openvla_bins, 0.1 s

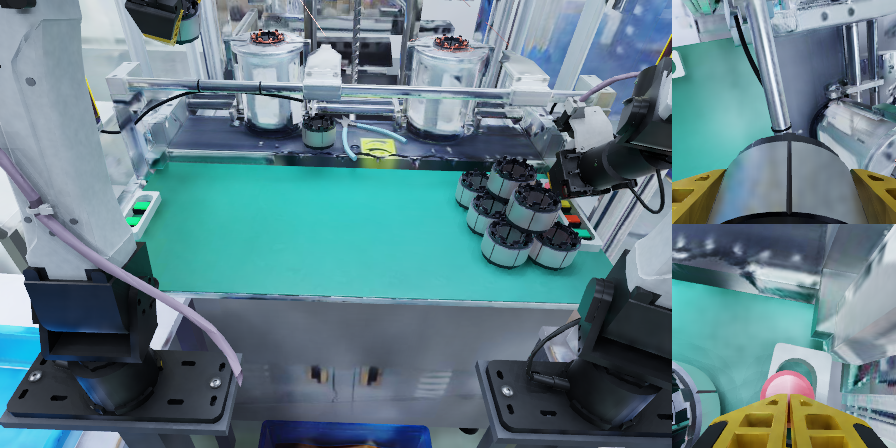R 354 -65 652, -6 12 99, 99 -13 8, 0. L -212 -269 553, -14 51 85, 20 -82 53, 60. Camera 376, 2 -76 -64

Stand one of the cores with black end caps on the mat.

128 128 128 128 128 128 0 129 139 126 126 130 127 51
